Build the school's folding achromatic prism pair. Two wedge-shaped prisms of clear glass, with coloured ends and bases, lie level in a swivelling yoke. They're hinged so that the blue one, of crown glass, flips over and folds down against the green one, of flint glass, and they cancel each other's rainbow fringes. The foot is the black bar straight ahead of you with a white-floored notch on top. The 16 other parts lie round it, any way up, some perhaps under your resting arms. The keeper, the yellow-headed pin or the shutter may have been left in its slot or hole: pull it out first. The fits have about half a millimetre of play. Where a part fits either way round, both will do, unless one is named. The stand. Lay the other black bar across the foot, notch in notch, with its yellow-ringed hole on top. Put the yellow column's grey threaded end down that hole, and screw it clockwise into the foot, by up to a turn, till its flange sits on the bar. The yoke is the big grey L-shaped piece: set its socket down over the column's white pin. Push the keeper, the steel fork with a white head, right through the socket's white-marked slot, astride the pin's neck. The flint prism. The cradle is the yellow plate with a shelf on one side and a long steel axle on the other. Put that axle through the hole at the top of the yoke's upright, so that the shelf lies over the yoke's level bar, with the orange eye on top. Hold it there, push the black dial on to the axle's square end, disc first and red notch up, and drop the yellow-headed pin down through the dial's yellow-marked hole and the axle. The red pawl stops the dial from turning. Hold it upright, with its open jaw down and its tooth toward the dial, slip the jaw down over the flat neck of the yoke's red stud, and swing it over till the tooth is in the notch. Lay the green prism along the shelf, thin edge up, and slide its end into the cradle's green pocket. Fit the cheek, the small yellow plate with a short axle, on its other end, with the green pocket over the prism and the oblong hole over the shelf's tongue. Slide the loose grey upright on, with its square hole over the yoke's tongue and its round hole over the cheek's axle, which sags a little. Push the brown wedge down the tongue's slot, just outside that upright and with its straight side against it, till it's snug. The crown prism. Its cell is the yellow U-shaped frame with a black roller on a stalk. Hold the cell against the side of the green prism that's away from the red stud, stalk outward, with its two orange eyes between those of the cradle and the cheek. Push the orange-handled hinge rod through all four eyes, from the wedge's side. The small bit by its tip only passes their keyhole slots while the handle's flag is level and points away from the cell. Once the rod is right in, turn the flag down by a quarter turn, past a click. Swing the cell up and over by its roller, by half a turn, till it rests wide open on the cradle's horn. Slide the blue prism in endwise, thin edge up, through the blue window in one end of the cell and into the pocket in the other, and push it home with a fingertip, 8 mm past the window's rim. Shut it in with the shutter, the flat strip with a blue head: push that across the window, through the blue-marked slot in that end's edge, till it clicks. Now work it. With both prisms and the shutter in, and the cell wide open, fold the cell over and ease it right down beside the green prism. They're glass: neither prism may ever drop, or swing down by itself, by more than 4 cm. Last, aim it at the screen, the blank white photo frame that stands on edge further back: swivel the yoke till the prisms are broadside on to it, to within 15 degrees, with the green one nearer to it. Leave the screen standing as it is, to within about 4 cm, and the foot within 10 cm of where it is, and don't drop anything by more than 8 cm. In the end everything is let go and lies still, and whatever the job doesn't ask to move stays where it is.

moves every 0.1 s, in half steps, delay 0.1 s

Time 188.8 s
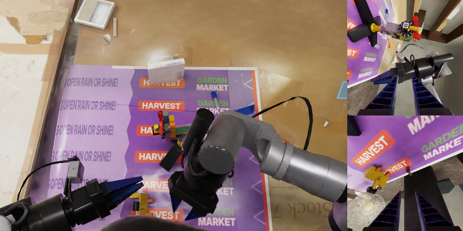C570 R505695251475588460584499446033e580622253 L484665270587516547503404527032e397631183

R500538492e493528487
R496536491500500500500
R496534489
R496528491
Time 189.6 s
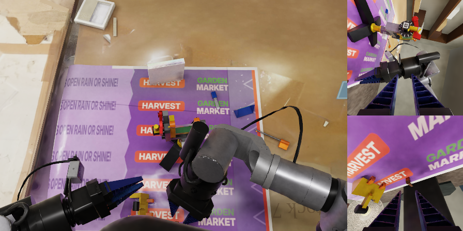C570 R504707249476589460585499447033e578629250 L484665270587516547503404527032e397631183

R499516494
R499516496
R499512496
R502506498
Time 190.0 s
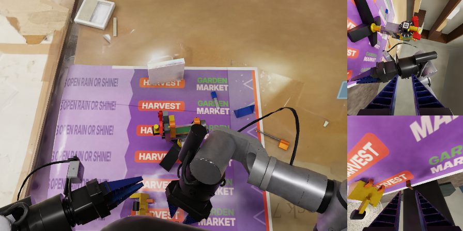C570 R504710248476588460585499447033e577631250 L484665270587516547503404527032e397631183

hold
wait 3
R499512492
R494520489
R493518487
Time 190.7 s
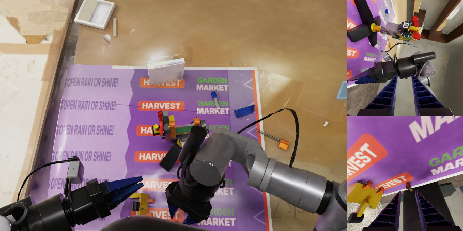C570 R504711247476589460585499447033e577631249 L484665270587516547503404527032e397631183

R494514491500502502500
R497514493
R499512492
R497512493
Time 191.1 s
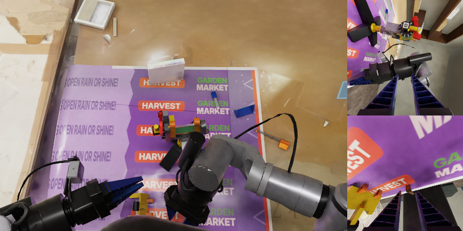C570 R503714246475588461584500446033e576633248 L484665270587516547503404527032e397631183

R497508494
R497506496
R498506498
R497504496500500500468
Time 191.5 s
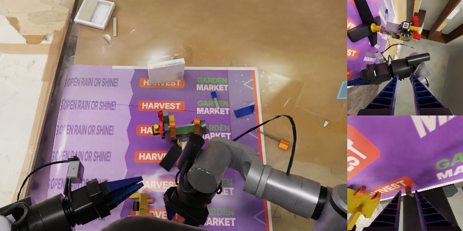C570 R502716245475588461584500446033e576634247 L484665270587516547503404527032e397631183

R500502498500500500468
R500500500500500500482
R500500500500500500489
R500500500500500500489
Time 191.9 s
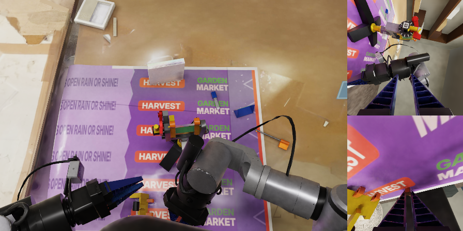C570 R502716245475588461584500446012e576634247 L484665270587516547503404527032e397631183

R500500500500500500489
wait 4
R498470502 L488500502502498500486
R497440505500504498490 L478502502504496497486
R494434509 L476504503504494497493
R487438515500510500490 L476504503504494497500
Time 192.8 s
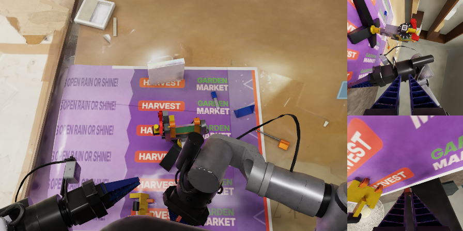C570 R502709245475588461583499445012e577631249 L482665271586514548502403525019e399631182

R480438524500520498490 L476504501504496497500
R479436530502522498490 L474506503502496498500
R487458519502512498490 L482504501
R485458519502514498490 L484502501502496500500
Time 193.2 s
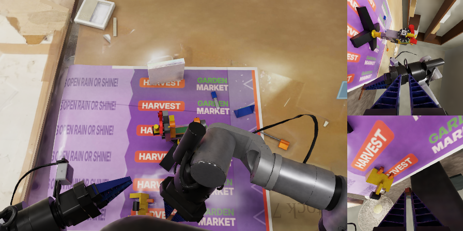C570 R498697249472589464575497434012e579627251 L477665271585511551499403523019e401631179

R480444524499522496490e500488508 L480502502504494497500
R477434531502522498490e498484511 L476504503504494497500
R485458517502512500490 L484504501
R485456517502512500490 L484502501502498498500
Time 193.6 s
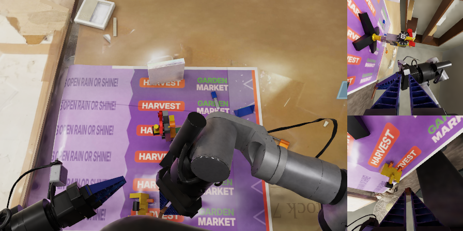C570 R495687254469590468565496424012e578624253 L473665272584509554497402520019e404631178

R482444524499522496490 L478502500504496497500
R477434531502524498490 L474504503504494497500
R487458519502512498490 L484502501
R486460521502514498490 L482504501502496500500
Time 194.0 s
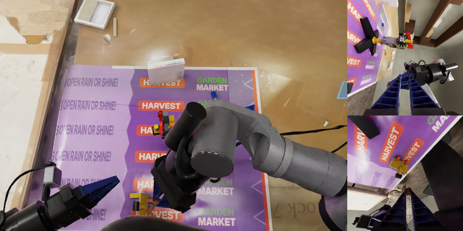C570 R491677259467590473554494416012e577619256 L470666272582506556494402518019e405631177

R477450529499526496490 L474502501504494497500
R477450529502522498490 L474504501504494497500
R475468529501524496490 L472504503504494497500
R468478537501532494490 L466504504505494495500
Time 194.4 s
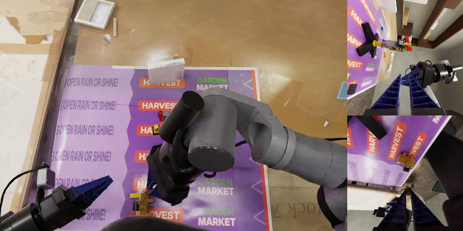C570 R487669264465591478538493408012e575615259 L465666272580503559492402515019e407632176

R466488545501536494490 L465504507507492495500
R466494545501536496490e470502512 L467504508506492497500
R469498539501534496490e471504510 L488502512504494497500
R473498532499528496490 L505500517
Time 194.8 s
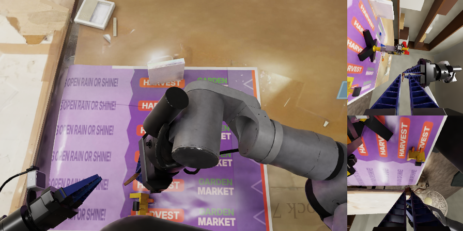C570 R480667273465593488512492401012e570614262 L459667273577498563488401511019e409634176

R479498526499522496490 L512498518e490506510
R488500514500512498490 L508498511e487500509
R490500512502508498490 L509498506
R490500514502512498490 L511498506
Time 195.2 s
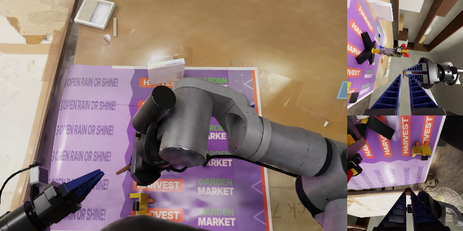C570 R476667278465593492498491400012e566613264 L460666276577497564488401511019e408635178

R490498512500510498490 L511498506
R490498512500510498490 L509500506
R490500514500510498490 L509500506
R492500512500510498490 L509498506
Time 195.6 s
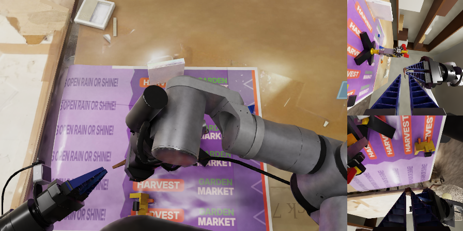C570 R474667280466594495490491401012e564613265 L462666277577497564488401510019e408635178

R492500512502510498490 L509498506e489498506
R495498505 L505500503e489498506
hold
hold
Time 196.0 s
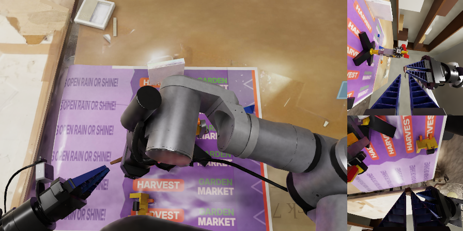C570 R473667282467594497485492402012e562612265 L463666278577497564488401510019e407635179

hold
L509500506501500496500
L516500511
L516498511501500494500
L512500510
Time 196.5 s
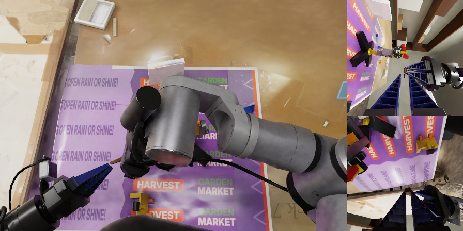C570 R473666282467594497485492402012e562612265 L465666280577495564485402510019e408637180

L512500508
L510500508
L512498510
L509498506
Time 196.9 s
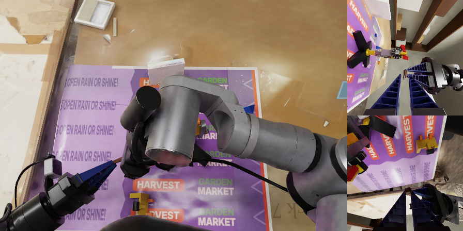C570 R473666282467594497485492401012e562612265 L467666281576494564484402510019e408638182

L505498503500500498481
L502500502500500500481e491496504
L500500500500500500494e490496502
L500502500
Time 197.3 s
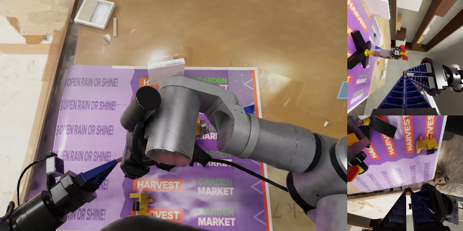C570 R473666282467594497485492401012e562612265 L468666282576494564484402510003e407639182

hold
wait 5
R500500500498500500514
R500500500498500500512
R500500502500500500509
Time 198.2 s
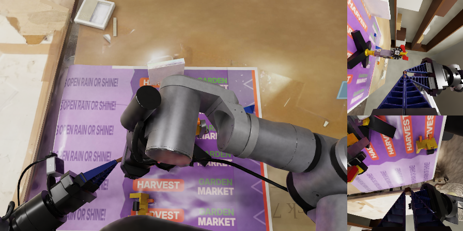C570 R473666282467594497485491402019e562612265 L468666282576494564484402510003e407639182

hold
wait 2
R511478502
R519454503
R513466504
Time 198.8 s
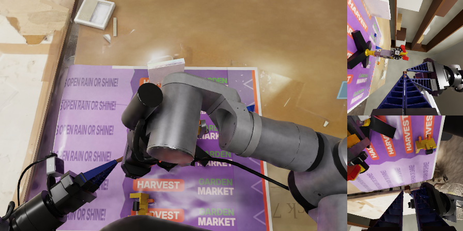C570 R474663282467594496485491402023e563611265 L468666282576494564484402510004e407639182

R504490501
hold
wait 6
R510488508511492506500 L506488509498504498497
R517476517525482512500 L510476519495508495497
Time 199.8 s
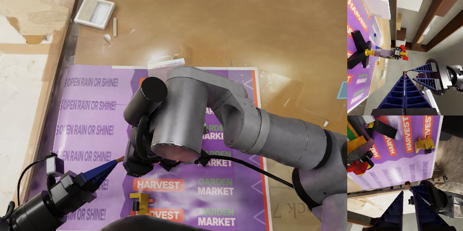C570 R476660282466594498487493401023e565609265 L468666282577494564483402510004e407639183

R521468523529480515500 L512470522497510494497
R518468519527478515500 L512470522497510493497
R518468521527480515500 L512468522495512493497
R520468521527480515500 L512470522495512495497
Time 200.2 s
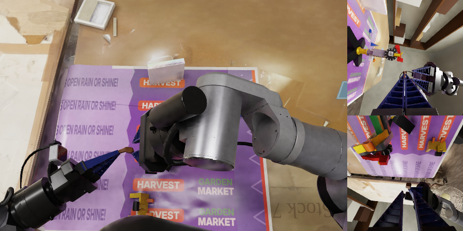C570 R480654286456589510502512401023e575609261 L470660287581493559480403515004e401640189

R520468521529480515500 L512470520497510494497
R520470521529480515500 L512470522497510494497
R520470519527480515500 L512470522495512495497
R520468519527482515500 L512470522495512493497
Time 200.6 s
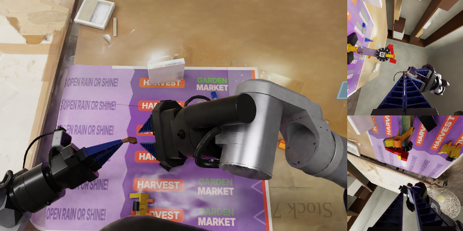C570 R485648291445581521515534407023e585611255 L473654292585491552478404520004e396640197

R520468521527482515500 L510470522497510493497
R520468519527480513500 L510472522495510495497
R520468521527480513500 L510472522495510495497
R523468522527482515500e522524465 L512472522495510495497
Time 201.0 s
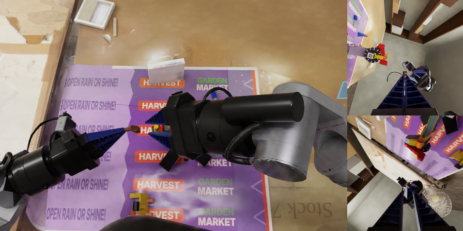C570 R489641294433569527525554420023e593613247 L475648296588489546476406524004e392641206

R525470524525482516500e518528466 L512474522495512493497
R523468524525482516500 L510472522495512493497e496506544
R523468526527484515500 L512472520495510495497
R523470524527482515500 L510472522497510496497
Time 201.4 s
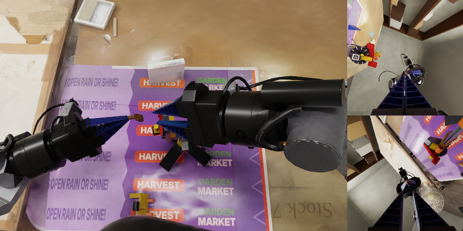C570 R493634298422556528529572437023e597618241 L478642301591486539473408530004e390641215

R525470526525482516500 L510472522495510495497
R525468526525484516500 L512472522495512493497
R504486522516490509500 L509480515497510494497
R485502515505496503500 L504488509498506498497
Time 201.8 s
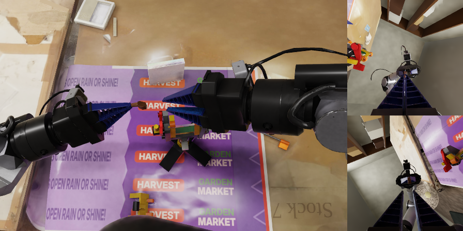C570 R497628302413542526528586457023e596622238 L480636306593484533472410534004e389641224

R480506510504498501500 L503494506
R483504509 L503494504498502498497
R485504507502498502500 L503496504
R487504507 L501496506498502498497
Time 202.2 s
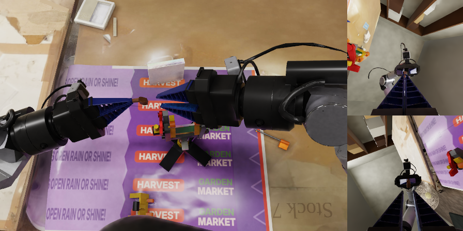C570 R493629304412540526528587460023e594624240 L481634307593483531472411535004e389641227

R487504509502498502500 L501494506498504498497
R485502509 L503494504
R491502506
R496500503
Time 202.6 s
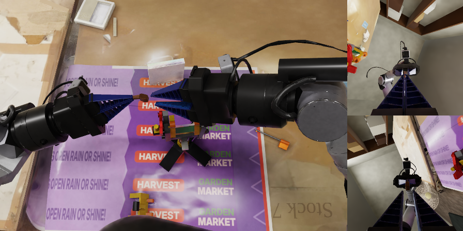C570 R491629305412539525528588461023e592625242 L481633308594483530472411536004e389641229

hold
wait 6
R490506502504500499500
R482508503
R481506497502500498500
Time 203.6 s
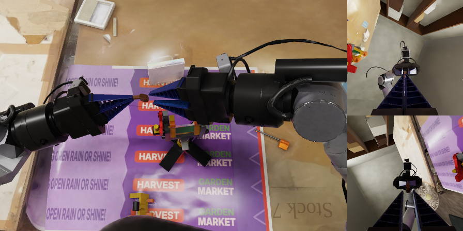C570 R490630306412539526528588462023e591625242 L481633308594483530472411537004e389641229

R484504499
R485504499
R486506501
R486506503
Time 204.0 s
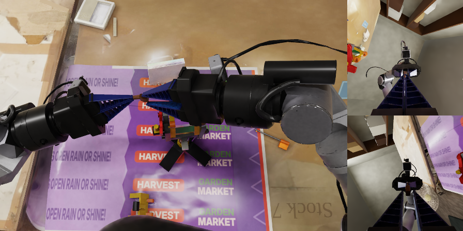C570 R486631306412540527529588462023e590625243 L481633308594483530472411537004e389641229

R490504502
R496502501502500500477
R498500500502500500477
R500500498500500500490
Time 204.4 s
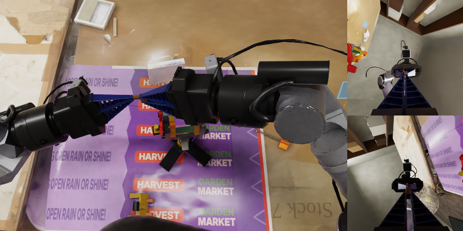C570 R485632307412540527529588463010e588626244 L481633308594483530472411537004e389641229

R500500498500498500492
R500500498500498500492
R500500498500500500492
hold
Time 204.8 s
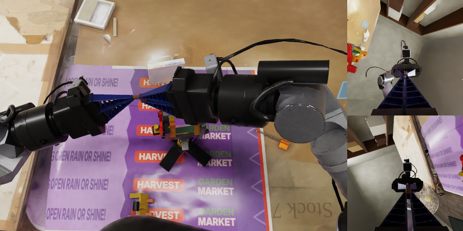C570 R485632307412540527529588463009e588626244 L481633308594483530472411537003e389641229

hold
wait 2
L500500500500500498514
L500500500500500498512
L500500500500500500508
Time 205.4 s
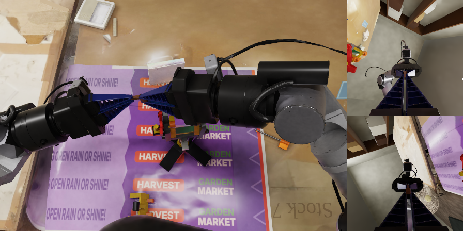C570 R485632306412540527529588463009e588626244 L481633308594483530472412537010e389641229

hold
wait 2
L485504499
L475506495
L473508495
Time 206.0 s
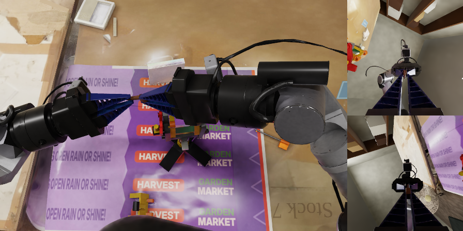C570 R485632306412540527529588463009e589626244 L480633307594482529472411537014e389641229

L477506496
L481504497
L484504499
L484504499
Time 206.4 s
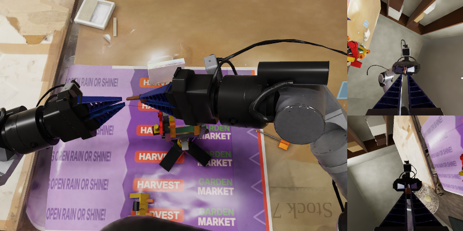C570 R484632306412540527529588463009e589626244 L476634306594483529472411537014e388640227

L483504497
L483504497
L490504500
L496502501
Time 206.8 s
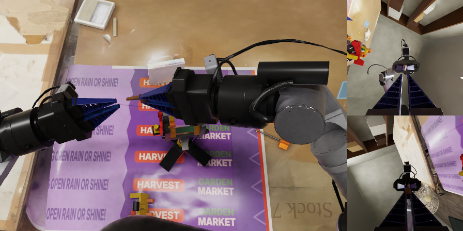C570 R484632306412540527529588463009e588626244 L473634305594483529472411537014e387639225

L498502500
hold
R510494500509488494492 L501508494498498500500
R520486500519476490492 L504514487496498501500
R523482506522474490492 L507518482494498503500
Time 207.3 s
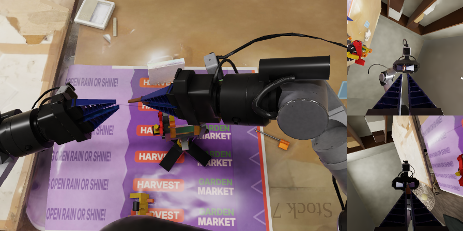C570 R486632305412541522534589469009e588624245 L473635305594483530472412538014e387639224

R523488504520474488492 L507518482494496503500
R523492504520474488492 L507518482496496501500
R522494506522472490492 L507518482496498501500
R521496504520472490492 L507518484494498503500
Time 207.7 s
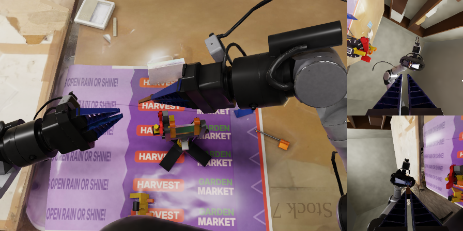C570 R491630305412546511546589493009e586619250 L475638301593485532472412540014e387639220

R523496504520474488492 L507518484494496503500
R523496504522474488492 L507518482494496503500
R521496502522474488492 L506516480
R521498502520474488492 L507516482496498501500
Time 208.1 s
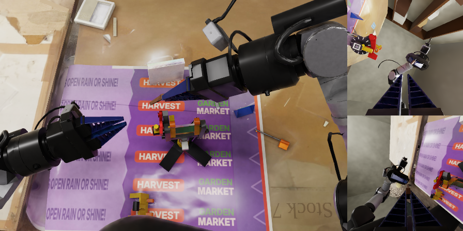C570 R496630306415553501552583517009e583614255 L476642298593488535473413542014e387638216

R523498502520472488492 L507518482494496501500
R523498502520472488492 L507518482494496503500
R523498502520474488492 L507518482
R523500502522474488492 L505518483496498503500
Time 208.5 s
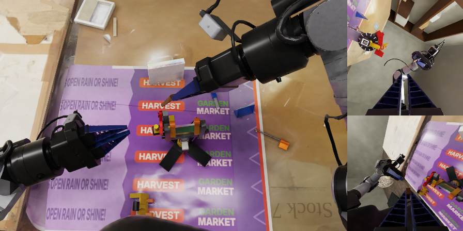C570 R501630305421561492553574541009e580607260 L478645294593490537474414544014e388638212

R523500502522474488492 L505518483494496503500
R523500502520472488492 L507516482494496503500
R523500502520472488492e496456509 L509516482
R523500502522474488492e501454506 L507518482496496501500
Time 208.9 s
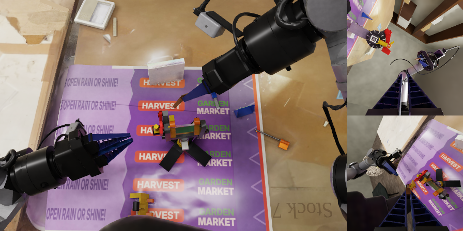C570 R506630305429569487547562563009e577602262 L479648291592493539475415546014e388637208

R527500505522476486492 L505518483494496501500
R525500501522474486492 L507518482494496503500
R523500502522472486492 L507516484496496503500
R525500501522472488492e502462500 L507516482496498501500
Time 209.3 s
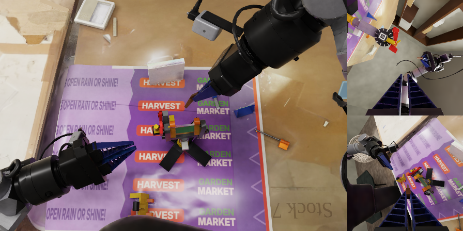C570 R512631305438577485538546580009e577594263 L481651287591496541475416548014e389637204

R523500502522474488492e507458497 L507518482494498503500
R527502503522474486492 L507518482494496503500
R523500502522472488492 L507516482494496501500e512500475
R527500501522472486492 L507516482
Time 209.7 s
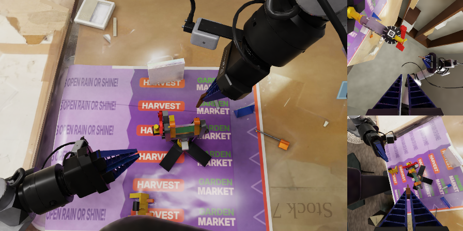C570 R517631306448584486523529593009e578588263 L482655284590498543475417550014e390636201

R525498501522472486492e512466490 L505516483496498503500
R523518502522472488492e520472486 L507518482494498503500
R527540501522474488492 L507518482494496503500
R518562499514482489492 L505514485
